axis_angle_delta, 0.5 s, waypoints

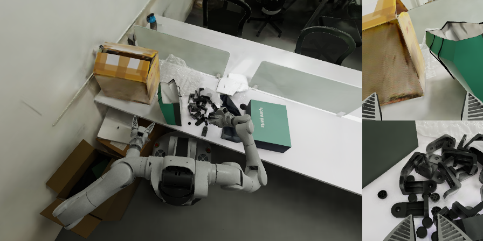R 484 -187 87, 41 52 -75, 73 -68 -7, 31. L 373 261 200, 94 0 -34, -11 -95 -30, 119. Camera -178 -13 1317, 45 3 -89, 9 -100 2

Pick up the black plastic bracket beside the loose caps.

right position: 1.1 0.5 -0.7; rotation: 0.16 0.56 0.81 2.9; gripper: 3.2
left gripper: 11.9
